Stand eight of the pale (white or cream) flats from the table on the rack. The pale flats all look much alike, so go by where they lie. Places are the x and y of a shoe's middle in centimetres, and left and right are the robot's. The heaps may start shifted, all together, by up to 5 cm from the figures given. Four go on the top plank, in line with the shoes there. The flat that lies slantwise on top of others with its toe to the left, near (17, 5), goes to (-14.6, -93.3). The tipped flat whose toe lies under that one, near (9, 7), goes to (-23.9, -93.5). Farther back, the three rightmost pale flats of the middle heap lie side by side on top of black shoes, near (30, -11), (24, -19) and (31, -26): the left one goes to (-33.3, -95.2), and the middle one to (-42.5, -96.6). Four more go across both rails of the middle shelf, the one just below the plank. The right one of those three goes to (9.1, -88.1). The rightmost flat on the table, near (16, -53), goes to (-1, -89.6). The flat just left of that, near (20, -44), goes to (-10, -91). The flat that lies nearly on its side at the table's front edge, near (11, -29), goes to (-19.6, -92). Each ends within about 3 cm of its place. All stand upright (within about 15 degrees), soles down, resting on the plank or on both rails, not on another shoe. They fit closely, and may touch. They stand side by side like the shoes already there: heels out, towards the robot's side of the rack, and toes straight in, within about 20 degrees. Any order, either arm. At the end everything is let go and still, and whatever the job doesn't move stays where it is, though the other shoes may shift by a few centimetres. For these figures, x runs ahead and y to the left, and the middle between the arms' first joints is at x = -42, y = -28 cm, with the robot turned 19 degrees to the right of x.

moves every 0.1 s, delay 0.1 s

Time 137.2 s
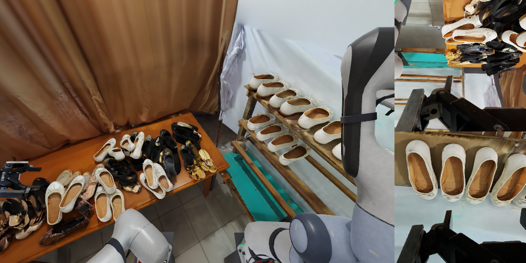C547 R634575345541587527445500583088e586611264 L344659327561571535450500586088e391649239

R499499497
R499500497
R499501498
R499501499
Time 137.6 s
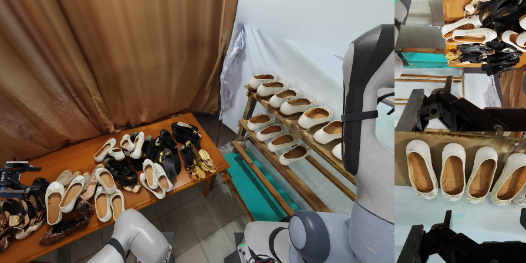C547 R634574345541587527445500584088e586610265 L344659327561571535450500586088e391649239

R499502499
R499502499
R499502499
R499502499
R499502499
R499502499
R499502499
R499502499
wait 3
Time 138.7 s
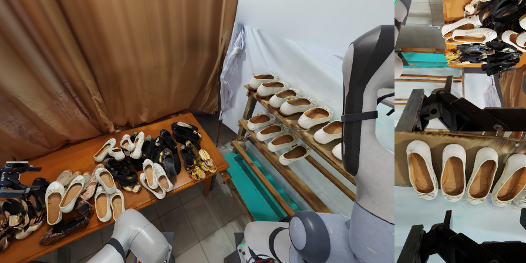C547 R634575345541587527445500583088e586610265 L344659327561571535450500586088e391649239

hold
hold
R501499502
R501499502
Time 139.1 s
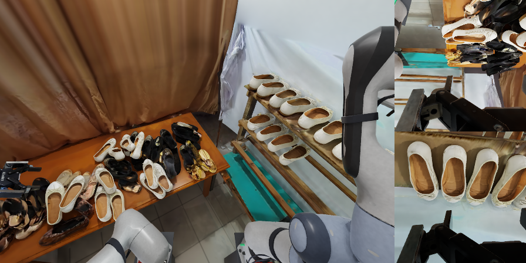C547 R633575344541587527445500583088e586611264 L344659327561571535450500586088e391649239

R501498502
R501498502
R501499501
hold
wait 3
